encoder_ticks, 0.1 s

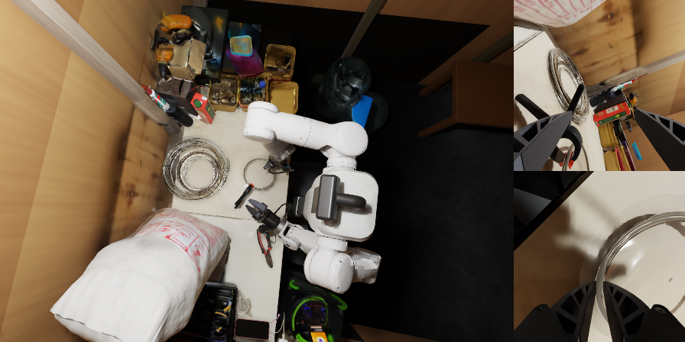R joints 14 -89 -94 -125 39 12 -25, 213 -187 30, 8 16 -98, 65 74 17, 8. L joints 136 -90 -81 -105 -57 3 -34, 291 42 140, 90 -44 0, -15 -31 94, 89. Camera 247 69 1360, 3 -15 -99, -99 -17 0
2208,1037,980,622,2495,2179,1761,8,3595,1022,1128,849,1399,2078,1658,89

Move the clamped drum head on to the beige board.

2202,1005,1008,648,2532,2178,1821,0,3595,1022,1128,849,1399,2078,1658,90
